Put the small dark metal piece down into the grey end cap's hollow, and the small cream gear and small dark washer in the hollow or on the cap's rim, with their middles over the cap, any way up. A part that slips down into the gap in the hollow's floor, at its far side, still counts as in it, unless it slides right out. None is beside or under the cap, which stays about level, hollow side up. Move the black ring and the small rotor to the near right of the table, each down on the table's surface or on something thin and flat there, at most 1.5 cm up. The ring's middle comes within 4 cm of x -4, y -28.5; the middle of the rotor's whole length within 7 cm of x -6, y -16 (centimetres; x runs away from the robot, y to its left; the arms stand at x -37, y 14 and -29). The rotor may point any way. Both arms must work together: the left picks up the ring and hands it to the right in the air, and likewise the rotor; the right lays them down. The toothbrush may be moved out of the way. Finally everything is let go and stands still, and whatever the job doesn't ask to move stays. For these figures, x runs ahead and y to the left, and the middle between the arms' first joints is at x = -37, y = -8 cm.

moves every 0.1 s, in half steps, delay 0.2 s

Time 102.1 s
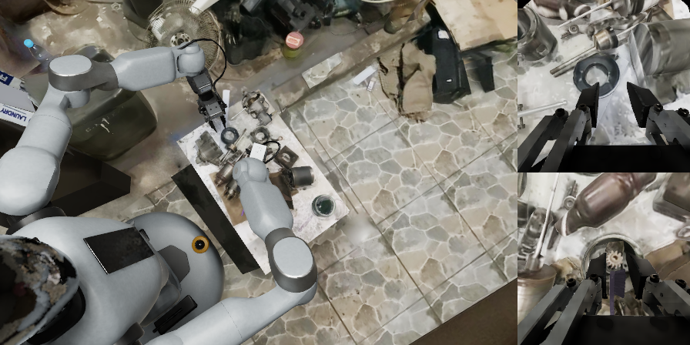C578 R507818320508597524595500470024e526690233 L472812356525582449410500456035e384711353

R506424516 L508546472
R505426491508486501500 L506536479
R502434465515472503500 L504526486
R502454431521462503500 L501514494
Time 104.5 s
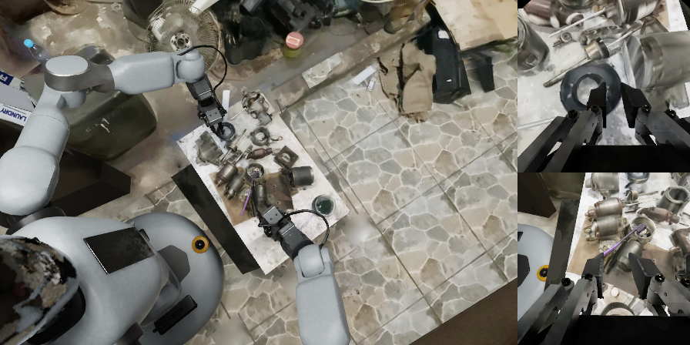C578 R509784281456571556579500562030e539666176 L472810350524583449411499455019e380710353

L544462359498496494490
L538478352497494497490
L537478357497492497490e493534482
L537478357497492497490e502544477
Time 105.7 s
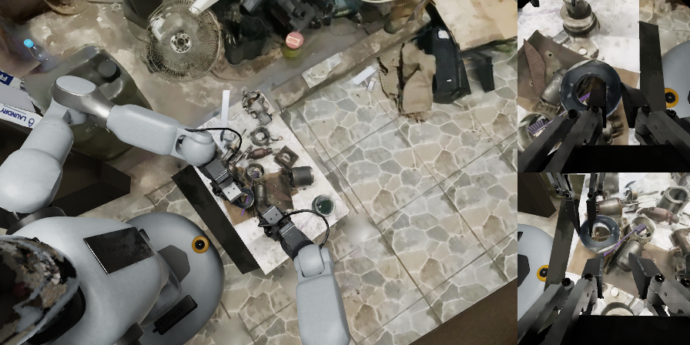C578 R509784281456571556579500562030e539666176 L490797284534583455421500439019e380722346

L506494501
L506494501
L506494501
L504494502
L504496502
L503496500
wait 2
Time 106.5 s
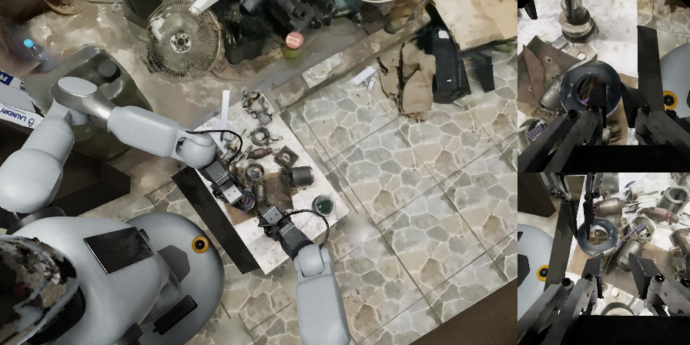C578 R509784281456571556579500562030e539666176 L491797283535582455421500439019e381723345

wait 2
R490510513
R479520528
R462532542
R457538549
R464536538e501540536
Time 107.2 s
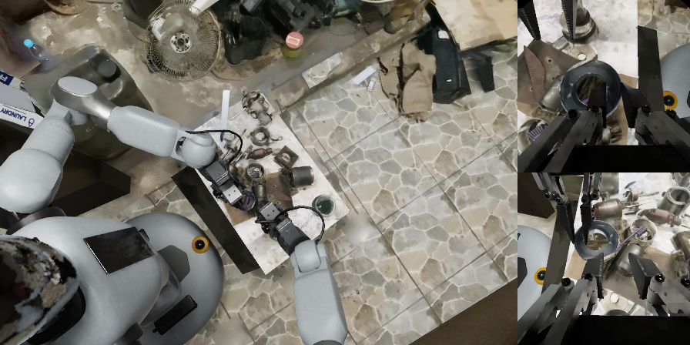C578 R507787285457571556579500561030e539669180 L491797283535582455421500439019e381722346

R478532524e498538520
R490530516
R492528512
R497516505
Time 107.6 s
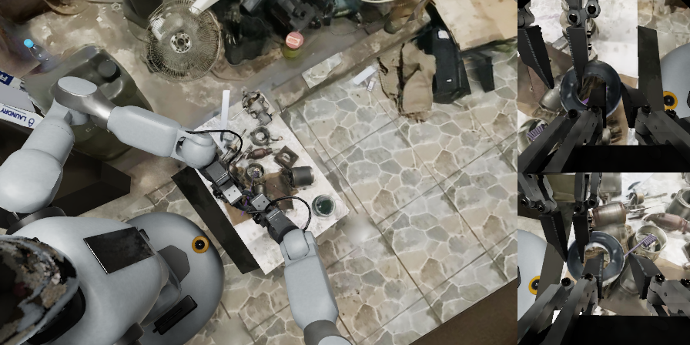C578 R501794292456571556579500561030e540675187 L491797283535582455421500439019e381722346

R498506501
R500500503502500499476
R498500501502500499476
R497500500500498500483
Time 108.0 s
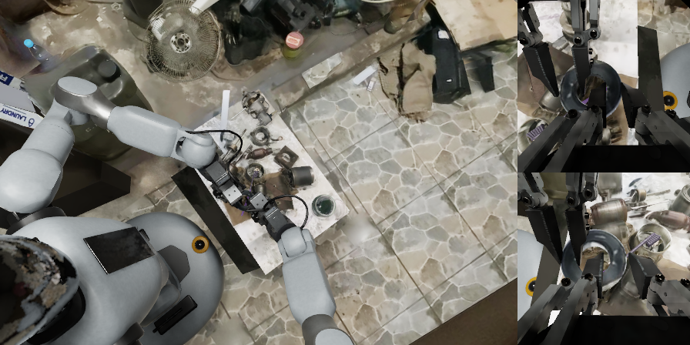C578 R500797293457571556579500561027e540678189 L491797283535582455421500439019e381722346

R497500500500498500488
R497500500500500500488
R497500500500500500488
hold
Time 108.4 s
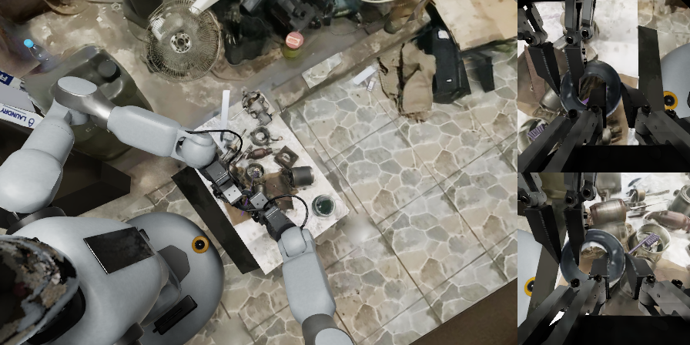C578 R500797293457571556579500561020e540678189 L491797283535582455421501439019e381722346

hold
hold
L502500499499500498515
L502500499499500498515
L500500500498500501512
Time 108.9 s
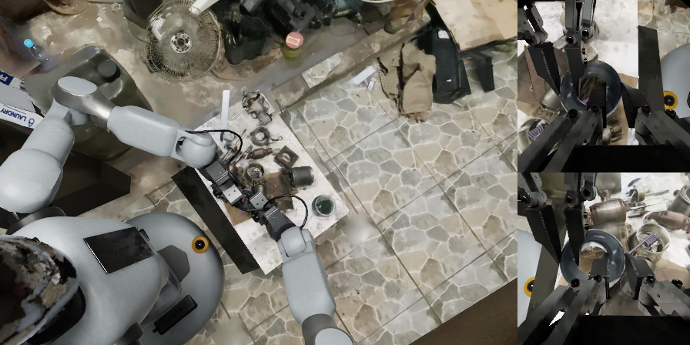C578 R500797293457571556579500561020e540678189 L491797283535582455421501439020e381722346

L497504500
L498504501
hold
hold
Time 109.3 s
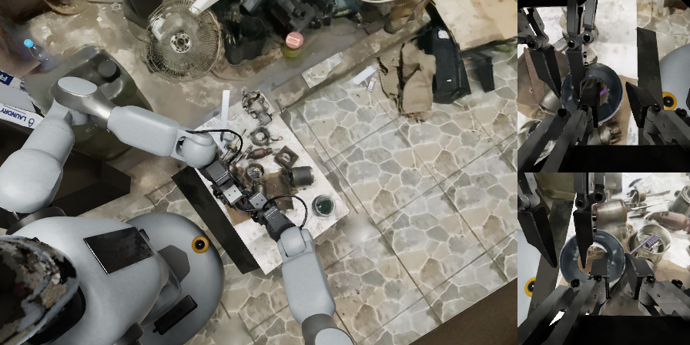C578 R500797293457571556579500561020e540678189 L491796282535582454420500439032e380722346

L493482511
L488462517
R505500475 L479444531
R510502450 L471438537
R518504409 L469458554500488500500
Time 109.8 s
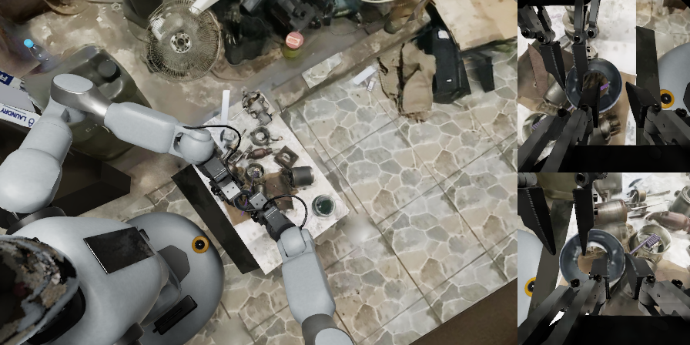C578 R500797292457571556579500562020e539677188 L489792285534582455421499439032e378720347

R521504384 L473478561500476500500
R532512369e478500380 L479502554501462504500
R536516371e471508384 L490510542501454507500e475458513
R554530387 L496512529498454507500e501428536
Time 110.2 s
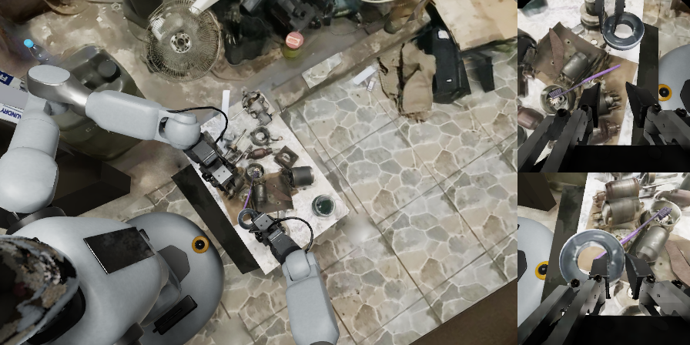C578 R504798274457571555578500562020e538675175 L484786297540583460430499429032e369712350

R572542399 L497514544504458507500
R579560416 L498514541502458506500
R575568430e491542492 L498512538501456507500
R549572459e494552508 L498514538499454508500e507492505
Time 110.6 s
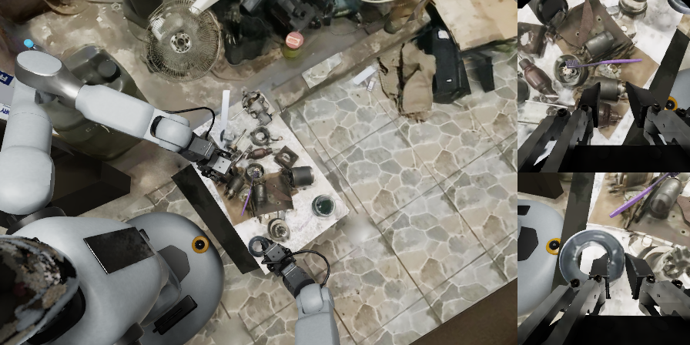C578 R513804252456570556578500562020e534678160 L484789305547584474458496409032e367703353

R532572482 L500514541501452507500
R513554497 L500516541499448506500
R509536498 L501516538499446506500
R508516501 L502518543499444508500e527520498
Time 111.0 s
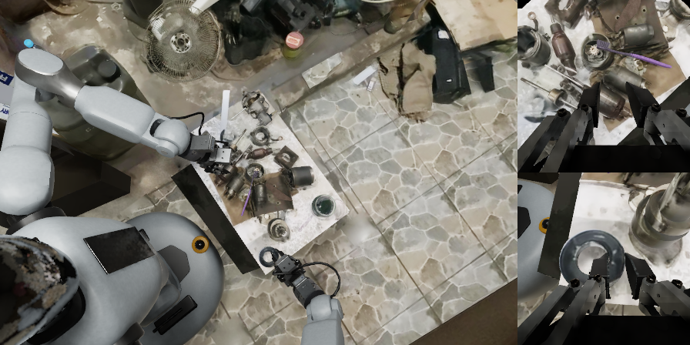C578 R521818245456571555579500562020e533686162 L484792315548587492493495400032e368703354

R505506503e494514492 L504518546498442507500e537516501
R505500503502500499515e493510488 L503518557501440507500
R506500501502502499515 L502520556499440508500
R506500498500502500513 L502522553499440508500
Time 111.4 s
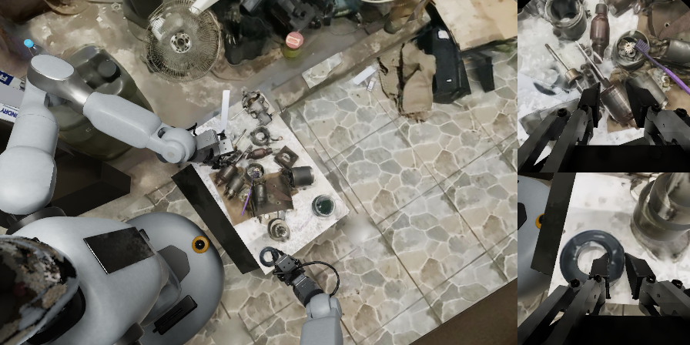C578 R521821245456571555578500562020e533690164 L484796325542590511535495406032e372708352

R503500497 L502522556501438510500
L503530550499442508500
L506536547501446507500
L505546540501468504500
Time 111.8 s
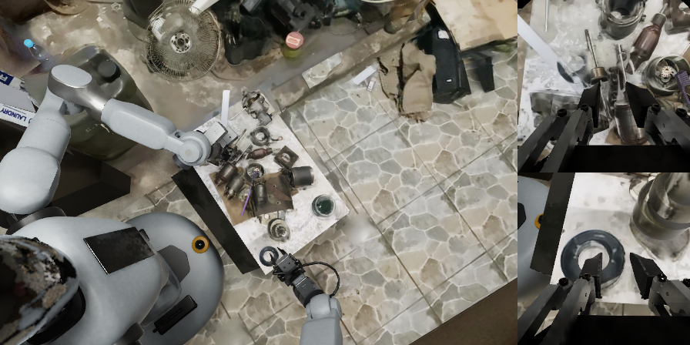C578 R522821245457571556579500561033e533690163 L484800336528592527572498430032e381716350

L510550531498490501500
L501534520
Re496506493 L498514507
Re496506493
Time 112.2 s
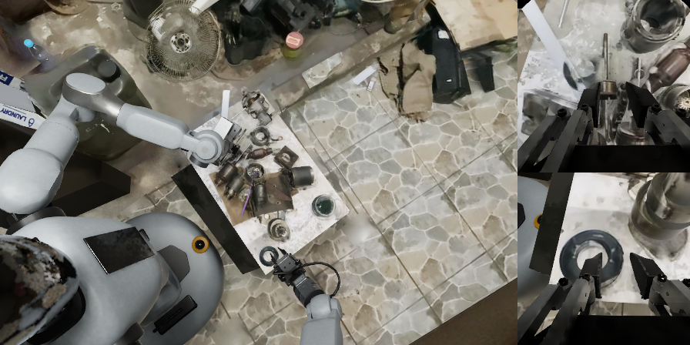C578 R522821245457571556579500561033e533690162 L486808343521593531584500445032e387721347

hold
hold
hold
hold
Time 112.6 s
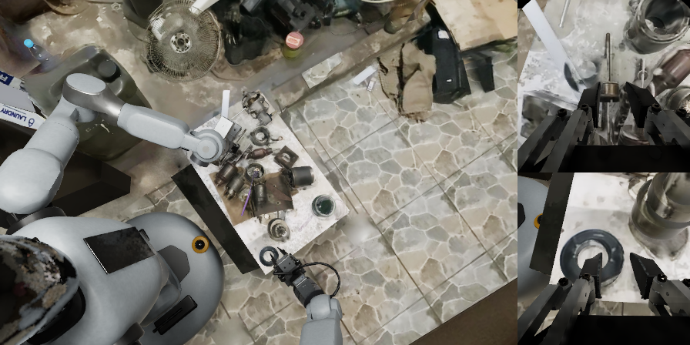C578 R522821245457571556579500561033e532691162 L486809343520593531584500445032e387721347

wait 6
R500474500 L498518507
R499448498 L496538511500502500500
R489418512 L497554515
R477404522 L503556519
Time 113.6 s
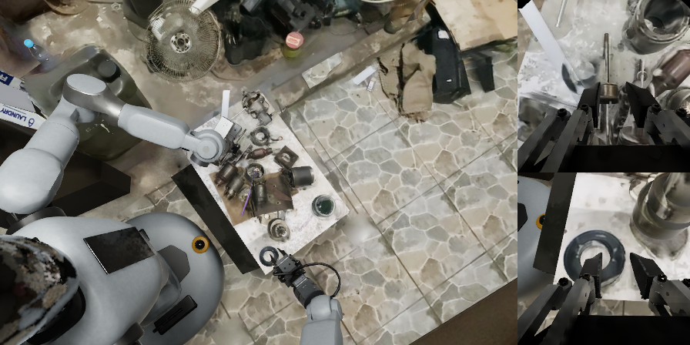C578 R522819244457571555579500561033e532689159 L486811344521593531583499444032e387721347

R453396552e483466452 L504542517
R435398575e486478465 L502528514
R432396596506496501500 L502512506
R443400600 L500504503
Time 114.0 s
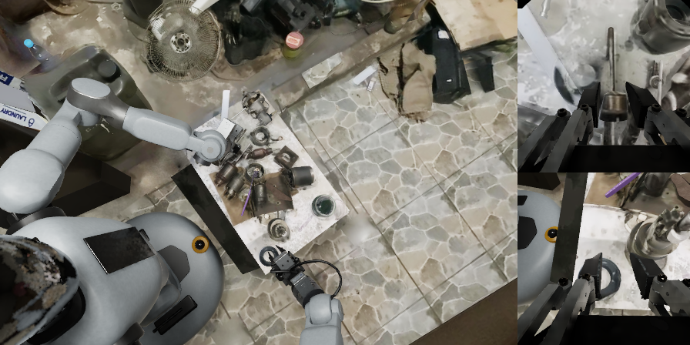C578 R517802249458572555580501560033e530680151 L487820346521593531583500444032e388723345

R465422586 L498502501501500502468
R477442569e508504519 L498502501500500500468
R491472536e504508507 L498500501500500500478
R493488516 L498500501500500500478
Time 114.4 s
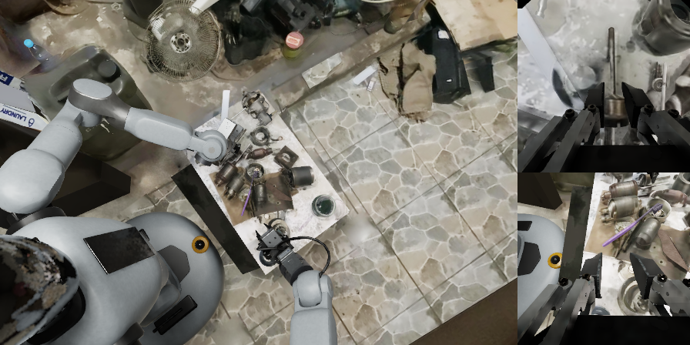C578 R508786265457571555579500561033e530678152 L487821347521593531583500444023e389724345

R494500502 L498500501500500500478
R496500501
hold
R497498503
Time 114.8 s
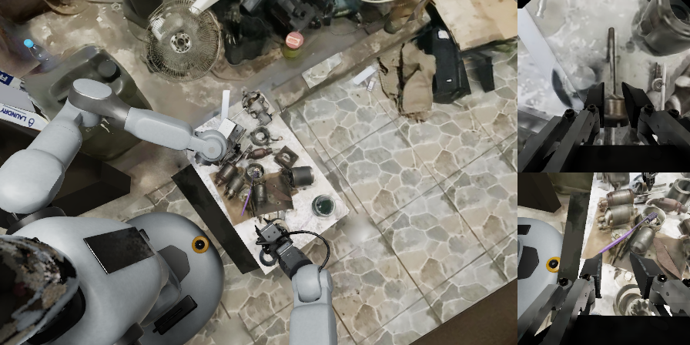C578 R508783268457571556579499562033e531679152 L487821347521593531583500444023e388724345

hold
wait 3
L505486496
L509470492
L513440494
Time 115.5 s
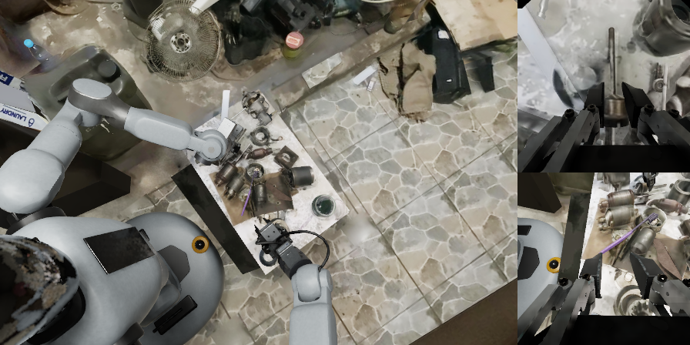C578 R508783269457571556579499562033e531679152 L487821347521593531583500444023e388723345

L516420500
L517410489502510496490
L517408473502522496490
L518436446501544494490
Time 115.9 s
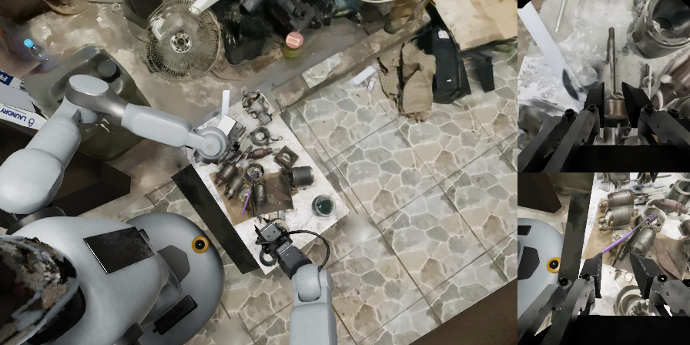C578 R508783269457571556579499562033e531679153 L487811346520593531582501443023e388721347

L519466432501560494490
L512488420499564496490
L514486423499564496490
L514484426501564494490
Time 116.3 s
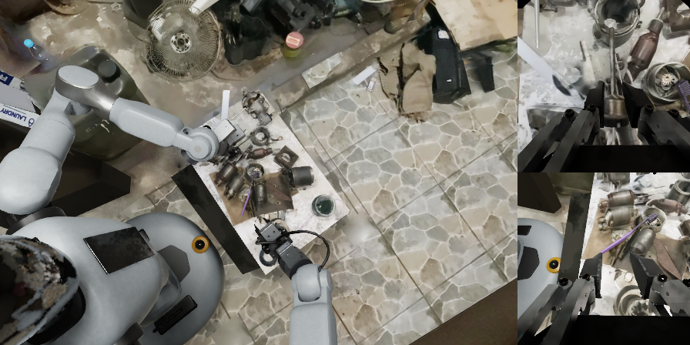C578 R508783269457571556579499562033e531679153 L489801335531592522559499420023e384715350

L514486426501564494490
L511488426500564497490e516454523
L511486426502564496490e531440528
L513484432502564493490
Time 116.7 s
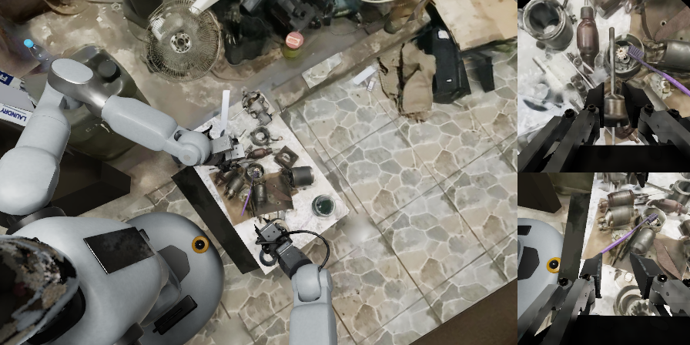C578 R508783269457571556579499562033e531679153 L491800319540592504516498401023e382710353

L511488429501566494490
L511488429500564497490e559442518
L513488432502564496490e572440515
L517488436503564495490
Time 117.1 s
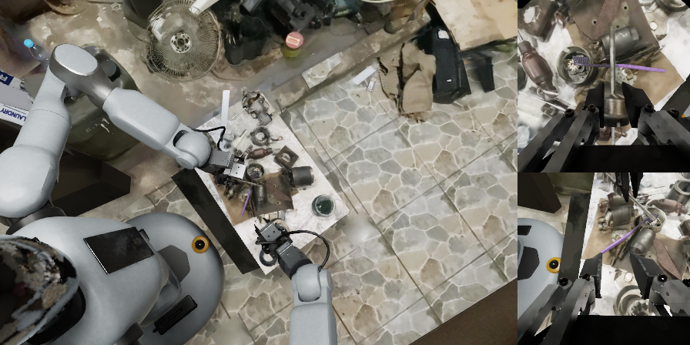C578 R508783269457571556579499562033e531679153 L492798303540590484469497405023e389700357

L513490434502564496490
L515490446502552496490
L514492460502542496490e567454493
L512496480500522497490e543466495
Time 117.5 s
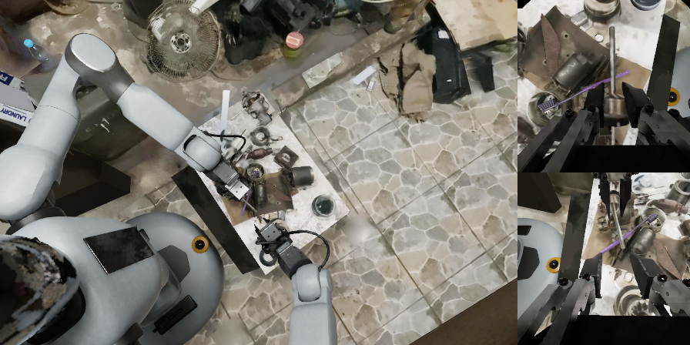C578 R508783269457571556579499562033e531679153 L493797288531589468430499429023e403690359

L511496501502506499490
L507498505
L506494501
L506494501
